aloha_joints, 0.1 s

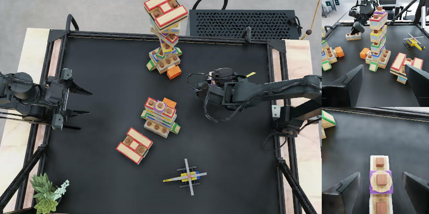R joints -9 88 39 -24 42 65, 159 -207 55, 70 11 -71, 15 -99 0, 57. L joints 0 14 22 -27 0 0, -1 234 201, -1 -94 -33, -100 1 1, 56. Camera -223 -13 959, 28 2 -96, 5 -100 0
[-0.005, 0.246, 0.382, -0.475, -0.008, 0.003, 0.70, -0.156, 1.536, 0.686, -0.424, 0.741, 1.136, 0.72]

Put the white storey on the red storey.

[-0.005, 0.246, 0.382, -0.475, -0.008, 0.003, 0.72, -0.157, 1.561, 0.667, -0.379, 0.740, 1.132, 0.72]
